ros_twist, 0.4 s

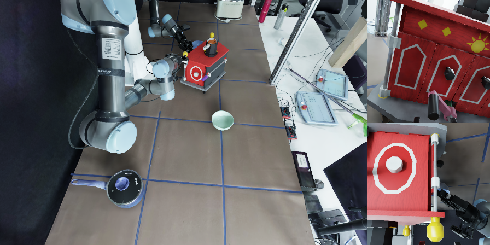R 328 -146 294, 26 88 -39, -96 28 0, 39. L 379 128 127, 64 -63 -44, -57 -78 28, 39. Camera 404 -1125 1024, -3 57 -82, 100 7 1

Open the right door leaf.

right_twist: {linear: {x: 0.000, y: 0.000, z: 0.000}, angular: {x: 0.00, y: 0.00, z: 0.00}}
right_gripper: {position: 0.039}
left_twist: {linear: {x: -0.020, y: -0.034, z: 0.044}, angular: {x: 0.01, y: 0.02, z: 0.01}}
left_gripper: {position: 0.038}
